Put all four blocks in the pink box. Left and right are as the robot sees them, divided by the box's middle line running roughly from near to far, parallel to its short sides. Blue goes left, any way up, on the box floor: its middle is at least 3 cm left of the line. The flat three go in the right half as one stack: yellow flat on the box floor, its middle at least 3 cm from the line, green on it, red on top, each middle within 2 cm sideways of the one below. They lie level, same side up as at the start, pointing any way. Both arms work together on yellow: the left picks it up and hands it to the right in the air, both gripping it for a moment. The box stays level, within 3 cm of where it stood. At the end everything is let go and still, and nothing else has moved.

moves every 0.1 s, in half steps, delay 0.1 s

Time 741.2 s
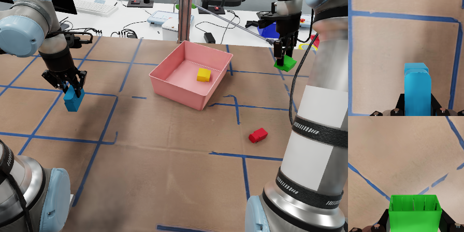C547 R604615431524594477568500573063 L417624387500600500600500498030

R317514581500452500490
R269518585498442500490
R240520578498438498490
R286518559498450498490
R272520548498448498490
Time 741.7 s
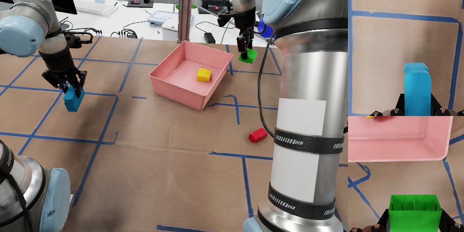C547 R571617445530594485544500590063 L417624387500600500600500498030

R283520535500452498490
R300518525500456498490
R339516516500464498490
R390512509500476500490
R436510504498486500490
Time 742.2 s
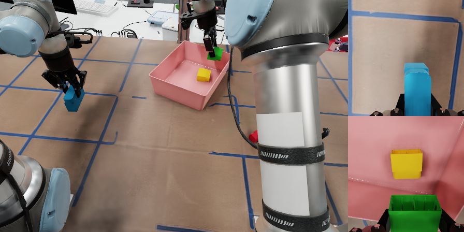C547 R544619449533594492524500597063 L417624387500600500600500498030

R468506502498492500490
R484506500
R492504499
R496504500
R498504500
